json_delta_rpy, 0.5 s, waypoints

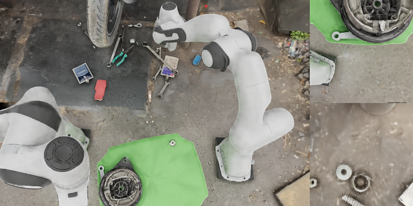R 620 -34 56, 2 4 -100, -86 -50 -3, 36. L -238 213 463, -7 19 -98, -96 -28 2, 45. Camera -308 -11 1187, 42 1 -91, 6 -100 2

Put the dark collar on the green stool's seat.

{"right": {"position": {"x": 6.0, "y": -6.2, "z": -61.8}, "rotation": {"roll": 0.5, "pitch": 3.0, "yaw": 0.1}, "grip": 0.48}, "left": {"position": {"x": -0.1, "y": 0.1, "z": 0.0}, "rotation": {"roll": -0.1, "pitch": 0.0, "yaw": -0.1}, "grip": 0.59}}
